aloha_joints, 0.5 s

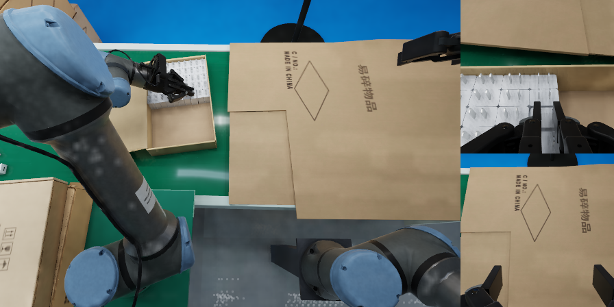R joints -72 -54 -112 -77 82 14, 374 -337 435, 48 0 -88, 2 -100 1, 87. L joints -69 -126 -111 -51 40 111, 597 154 5, 11 -79 -61, -99 -14 0, 14. Camera 80 -3 768, 33 1 -94, 1 -100 0
[-1.197, -2.194, -1.937, -0.888, 0.690, 1.937, 0.16, -1.258, -0.936, -1.947, -1.343, 1.429, 0.245, 1.00]

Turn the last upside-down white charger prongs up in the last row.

[-1.199, -2.198, -1.931, -0.888, 0.689, 1.934, 0.31, -1.258, -0.936, -1.947, -1.343, 1.429, 0.245, 1.00]
